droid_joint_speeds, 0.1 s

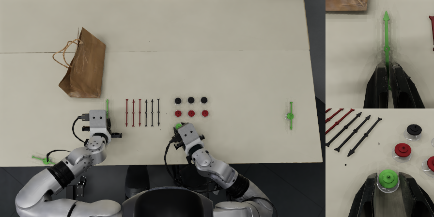R joints -7 -38 37 -38 46 41 -29, 235 -47 13, 70 40 -58, 49 -87 -1, 23. L joints -27 80 -50 -30 -99 14 45, 265 195 16, 64 0 -77, -1 -100 0, 3. Camera 149 7 860, 18 0 -98, -2 -100 0

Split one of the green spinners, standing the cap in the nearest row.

[0.00, 0.05, 0.02, -0.02, -0.01, 0.05, -0.10, 0.53, 0.00, 0.00, 0.00, 0.00, 0.00, 0.00, 0.00, 0.81]
